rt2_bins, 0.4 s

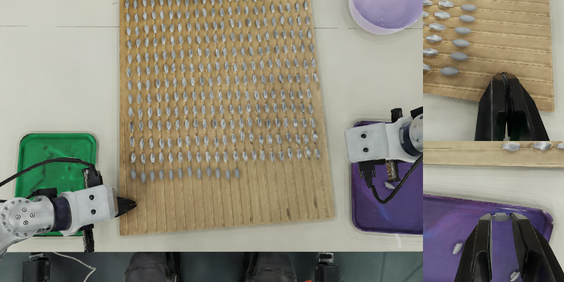R 284 -245 45, -1 28 -96, 99 10 2, 18. L 196 137 16, 16 -75 -64, -98 -19 -2, 0. Camera 146 12 721, 22 -1 -98, 2 -100 1

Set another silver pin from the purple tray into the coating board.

0 123 167 131 108 126 129 220 128 128 128 128 128 128 255
